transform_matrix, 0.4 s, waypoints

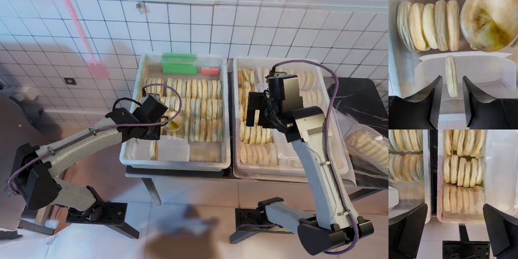R 261 -257 298, 70 0 -72, 0 -100 1, 83. L 268 121 155, 59 -2 -81, -4 -100 0, 30. Camera -159 -44 922, 51 1 -86, 4 -100 2
right matrix: 0.717 0.004 0.697 0.261 0.007 -1.000 -0.001 -0.257 0.697 0.006 -0.718 0.298; gripper: 0.083
left matrix: 0.805 -0.041 0.591 0.268 -0.036 -0.999 -0.021 0.121 0.592 -0.004 -0.806 0.155; gripper: 0.030

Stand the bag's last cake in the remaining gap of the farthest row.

right matrix: 0.716 0.006 0.698 0.261 0.008 -1.000 0.000 -0.257 0.698 0.006 -0.716 0.298
left matrix: 0.809 0.004 0.588 0.232 -0.003 -1.000 0.010 0.122 0.588 -0.010 -0.809 0.147; gripper: 0.032
